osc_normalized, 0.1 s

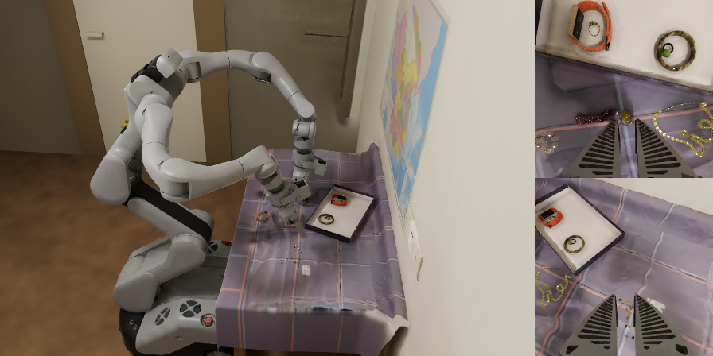R 518 -222 117, 37 16 -91, 41 -91 0, 29. L 505 93 27, 0 0 -100, -14 -99 0, 26. Camera 539 -1547 1255, -9 82 -56, 99 11 0

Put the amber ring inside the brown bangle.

[0.000, 0.000, 0.000, 0.000, 0.000, 0.000, 0.51, 0.005, 0.000, -0.016, 0.000, 0.000, 0.000, 0.54]
